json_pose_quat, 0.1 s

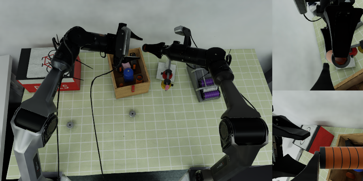R 457 -123 278, 47 80 -36, 43 -57 -70, 84. L 434 -56 312, 18 -85 -49, -79 17 -59, 59. Camera -1 -7 909, 41 -6 -91, -5 -100 4
{"right": {"position": [0.457, -0.123, 0.278], "rotation": [0.458, -0.822, -0.076, -0.329], "gripper": 0.084}, "left": {"position": [0.434, -0.056, 0.312], "rotation": [0.153, 0.427, -0.749, 0.483], "gripper": 0.059}}

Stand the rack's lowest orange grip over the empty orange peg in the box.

{"right": {"position": [0.457, -0.122, 0.278], "rotation": [0.459, -0.822, -0.075, -0.328], "gripper": 0.070}, "left": {"position": [0.443, -0.070, 0.307], "rotation": [0.148, 0.420, -0.751, 0.488], "gripper": 0.060}}
